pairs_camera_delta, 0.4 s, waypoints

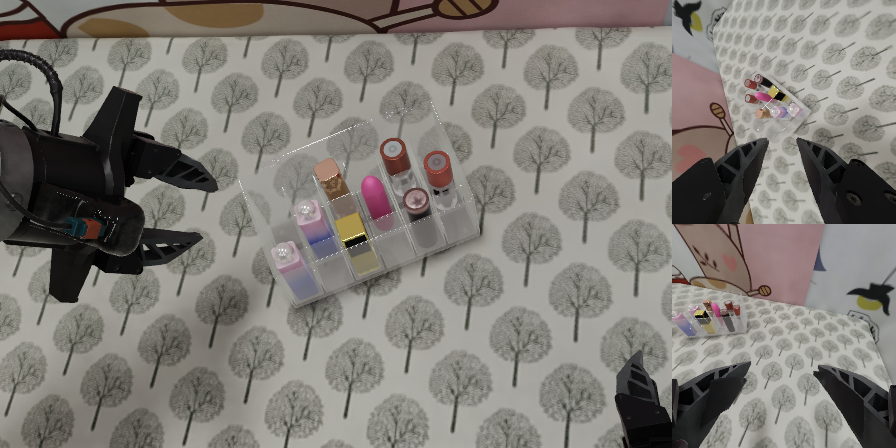R 236 88 564, 4 -45 89, 96 -21 -16, 79. L -107 -10 676, 62 10 77, -34 93 15, 33. Camera 713, -21 -44 -87

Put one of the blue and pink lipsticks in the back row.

L: position x=+37 y=-15 z=+8 rotation rx=+4.6 ry=-7.6 rz=+23.5 grip=-1
